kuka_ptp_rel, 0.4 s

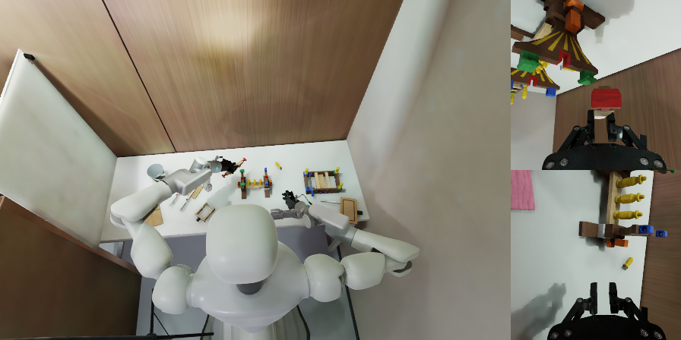R joints 47 78 -74 -129 -5 29 17, 432 -187 99, 71 35 -61, 63 7 77, 14. L joints -107 32 122 -82 77 -26 8, 586 48 175, 45 -55 -70, 77 63 -1, 14. Camera -136 -29 1298, 52 -2 -85, -7 -100 -3

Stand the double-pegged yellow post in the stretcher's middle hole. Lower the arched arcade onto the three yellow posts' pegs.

R: PTP_REL {A1 5.25, A2 2.08, A3 0.10, A4 2.89, A5 -11.53, A6 -12.30, A7 14.34}
R: GRIP(14.0)
L: PTP_REL {A1 1.12, A2 -6.68, A3 1.73, A4 9.16, A5 10.56, A6 5.46, A7 19.85}
L: GRIP(0.0)
